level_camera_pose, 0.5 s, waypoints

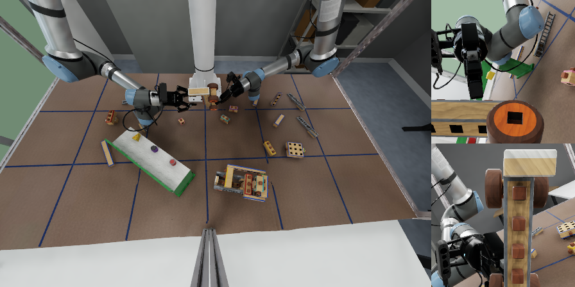R -90 560 518, 97 18 14, 5 41 -91, 46. L 32 607 547, -83 24 -51, 0 91 42, 31. Camera 809, 4 91 42, 100 -5 0
R478640380597518514505541409046 L508652387417524449500591542031

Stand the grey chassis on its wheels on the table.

R487632375597518515506542410046 L508652387417524449500591542000
